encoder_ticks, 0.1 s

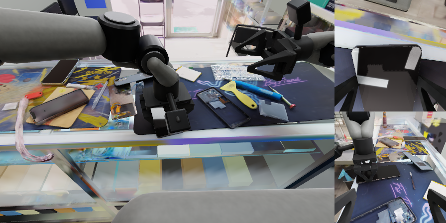R joints -44 88 -45 -117 72 -13 -70, 438 -140 149, 0 98 -18, 100 0 1, 89. L joints -80 58 -76 -128 -12 -15 -77, 353 58 19, -1 0 -100, -23 97 0, 74. Torso joints 680. Base. Camera 65 62 356, 68 -1 -73, -2 -100 0
1546,3048,1539,717,2868,1895,1256,89,1132,2706,1182,595,1907,1876,1168,74,680,0,0,2048

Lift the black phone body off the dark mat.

1546,3048,1539,717,2868,1895,1256,89,1132,2706,1182,595,1907,1876,1168,59,680,0,0,2048
